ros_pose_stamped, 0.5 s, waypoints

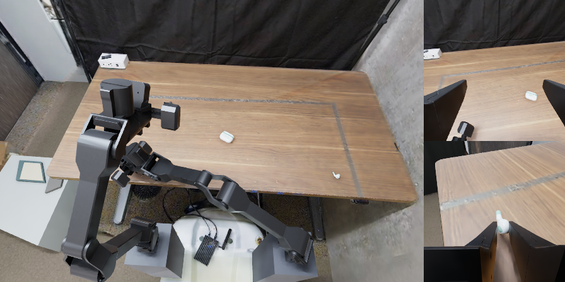R 291 405 42, 36 80 -49, 91 -41 1, 11. L 283 204 410, 88 -14 -45, -16 -99 0, 85. Camera -155 21 898, 55 3 -83, 6 -100 0
right_pose: {position: {x: 0.2913, y: 0.4049, z: 0.0419}, orientation: {x: -0.722, y: -0.472, z: -0.427, w: 0.272}}
right_gripper: {position: 0.0111}
left_pose: {position: {x: 0.2831, y: 0.2039, z: 0.4099}, orientation: {x: 0.848, y: -0.069, z: 0.523, w: 0.041}}
left_gripper: {position: 0.0851}

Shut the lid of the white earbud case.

right_pose: {position: {x: 0.2914, y: 0.4051, z: 0.0314}, orientation: {x: -0.722, y: -0.472, z: -0.426, w: 0.274}}
right_gripper: {position: 0.0068}
left_gripper: {position: 0.0854}
